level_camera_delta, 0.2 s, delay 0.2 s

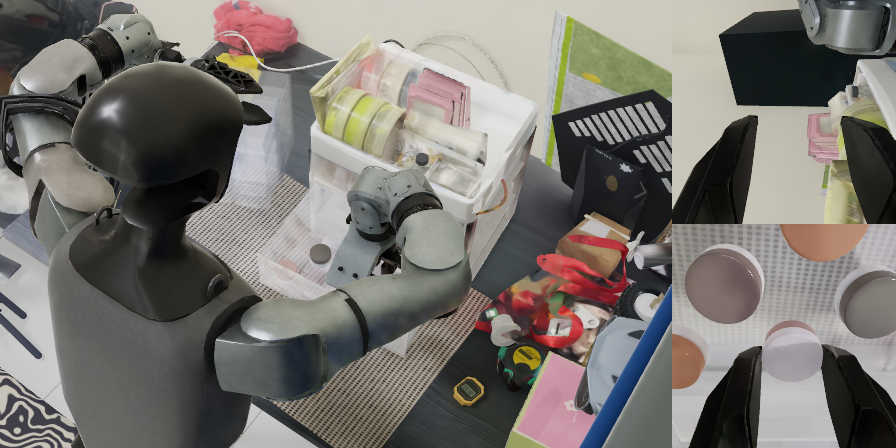R 53 1001 673, 4 100 5, -86 0 52, 29. L -92 786 767, 85 -14 -51, 16 99 0, 43. Camera 1093, 0 80 60, 100 0 0

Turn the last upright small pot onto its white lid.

R500491501500500500490 L500501500500500500501
